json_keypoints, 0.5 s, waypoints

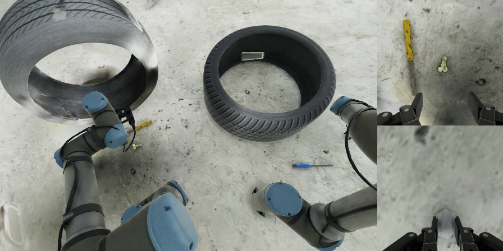R 235 -764 26, 0 0 -100, 98 17 0, 27. L 376 341 171, -2 8 -100, -96 -28 0, 70. Camera 12 2 994, 40 2 -92, -14 -99 -9
{"right": {"points": [235.6, -764.1, 145.5, 212.5, -767.9, 25.5, 258.4, -759.8, 25.5]}, "left": {"points": [379.1, 331.8, 290.3, 333.3, 328.4, 170.7, 419.4, 353.3, 170.7]}}

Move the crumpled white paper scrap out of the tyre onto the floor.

{"right": {"points": [248.2, -790.9, 168.9, 238.1, -792.9, 48.9, 258.3, -789.4, 48.9]}, "left": {"points": [378.8, 331.8, 290.3, 332.9, 328.3, 170.7, 419.4, 353.4, 170.6]}}
